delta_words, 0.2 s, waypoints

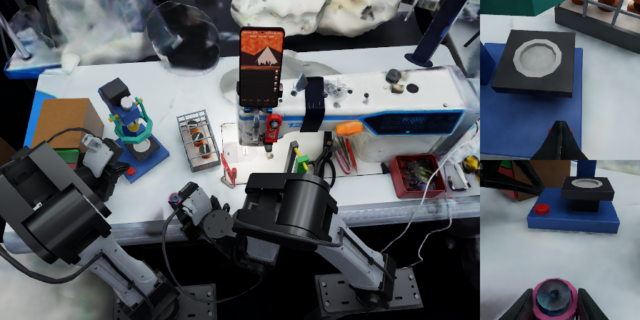R -143 799 323, -74 22 63, 65 0 76, 30. L -269 769 394, 55 58 60, 74 0 -68, 0. Camera 826, 0 88 47, 100 0 0

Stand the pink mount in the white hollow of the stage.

R right 7 up 15 away 3 tipnear 2 cw 1 tipright 4 close 5 L right 0
